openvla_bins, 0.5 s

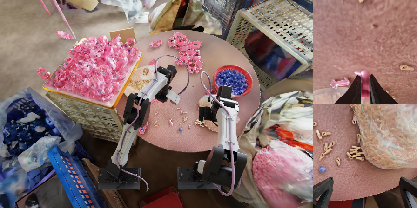R 276 67 903, 4 24 97, 100 7 -6, 89. L 40 -24 1061, 1 49 87, -41 80 -45, 11. Camera 975, -2 -47 -88

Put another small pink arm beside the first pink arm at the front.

128 128 128 128 128 128 254 120 131 148 128 128 128 12
